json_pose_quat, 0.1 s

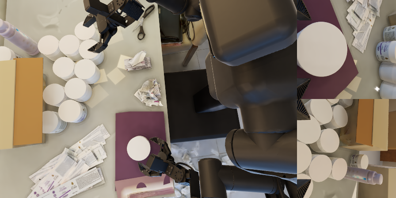R 484 -219 209, 81 13 -57, 16 -99 0, 108. L 280 254 64, 61 -36 -71, -51 -86 0, 108. Camera 249 165 880, -1 -17 -99, -100 7 0
{"right": {"position": [0.484, -0.219, 0.209], "rotation": [0.037, -0.883, -0.071, -0.462], "gripper": 0.108}, "left": {"position": [0.280, 0.254, 0.064], "rotation": [0.100, 0.893, -0.243, 0.367], "gripper": 0.108}}

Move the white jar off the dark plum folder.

{"left": {"position": [0.300, 0.242, 0.062], "rotation": [0.101, 0.891, -0.244, 0.368]}}
